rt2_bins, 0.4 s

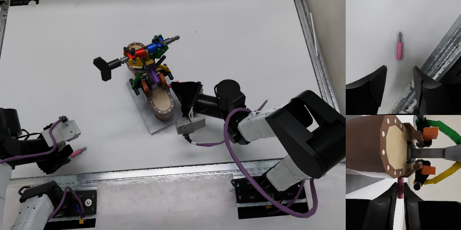R 308 -48 97, 39 90 -20, 24 11 96, 10. L 140 284 65, 27 -44 -86, -86 -52 0, 44. Camera -30 -28 804, 33 -1 -94, -7 -100 -1

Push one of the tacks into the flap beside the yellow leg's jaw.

0 129 126 128 128 128 125 179 128 128 128 128 128 128 122
